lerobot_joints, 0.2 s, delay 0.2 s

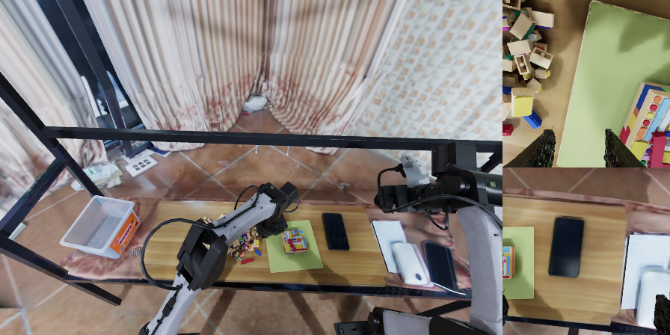R joints -14 76 100 -84 -7 -12, 273 -356 326, 49 0 -87, -1 -100 0, 94. L joints -48 133 119 -73 0 -62, 312 -31 78, 3 -3 -100, 23 -97 4, 34. Camera -48 63 843, 67 -5 -74, -6 -100 1
{"right_j1.pos": -14.3, "right_j2.pos": 76.3, "right_j3.pos": 99.7, "right_j4.pos": -84.3, "right_j5.pos": -6.8, "right_j6.pos": -12.3, "right_grip.pos": 100, "left_j1.pos": -47.7, "left_j2.pos": 132.9, "left_j3.pos": 118.6, "left_j4.pos": -72.9, "left_j5.pos": 0.4, "left_j6.pos": -61.6, "left_grip.pos": 36}

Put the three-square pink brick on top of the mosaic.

{"right_j1.pos": -14.3, "right_j2.pos": 76.3, "right_j3.pos": 99.7, "right_j4.pos": -84.3, "right_j5.pos": -6.8, "right_j6.pos": -12.3, "right_grip.pos": 100, "left_j1.pos": -39.5, "left_j2.pos": 124.6, "left_j3.pos": 108.5, "left_j4.pos": -72.0, "left_j5.pos": 0.0, "left_j6.pos": -43.3, "left_grip.pos": 37}
